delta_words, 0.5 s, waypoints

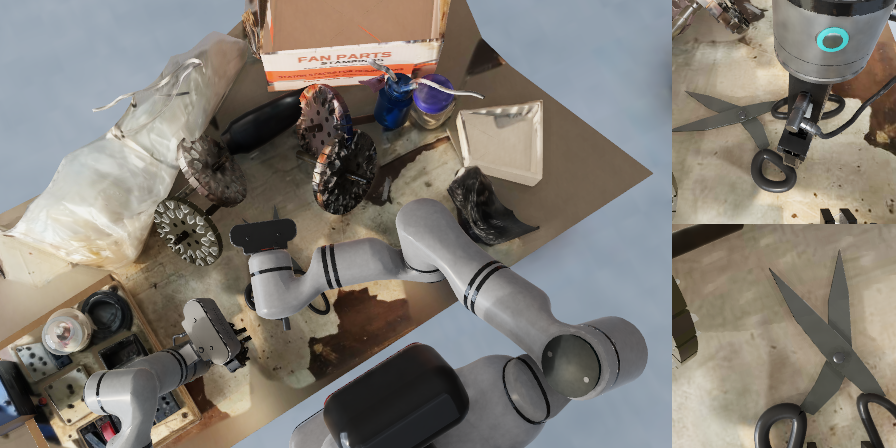R -84 1462 130, 0 100 0, 99 0 16, 40. L -153 1417 67, 40 88 26, 53 1 -85, 10. Camera 1477, 0 98 18, 100 0 0

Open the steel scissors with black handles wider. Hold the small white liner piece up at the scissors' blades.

R right 28 away 13 ccw 20 open 1 L left 1 up 4 away 1 cw 1 close 10
